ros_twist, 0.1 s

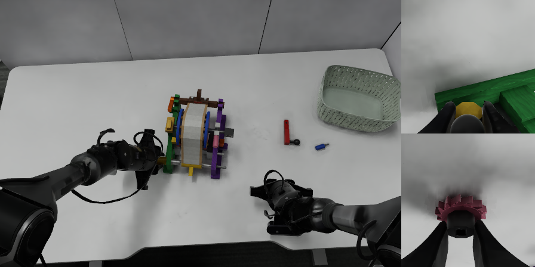R 256 -174 25, 50 -4 -87, 9 100 0, 19. L 330 125 51, 30 -30 -91, 92 -15 35, 20. Camera 14 11 861, 43 0 -90, -4 -100 -2

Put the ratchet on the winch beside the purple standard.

right_twist: {linear: {x: 0.002, y: 0.017, z: 0.119}, angular: {x: 0.18, y: 0.04, z: -0.04}}
right_gripper: {position: 0.000}
left_twist: {linear: {x: 0.000, y: 0.000, z: 0.000}, angular: {x: 0.00, y: 0.00, z: 0.00}}
left_gripper: {position: 0.000}
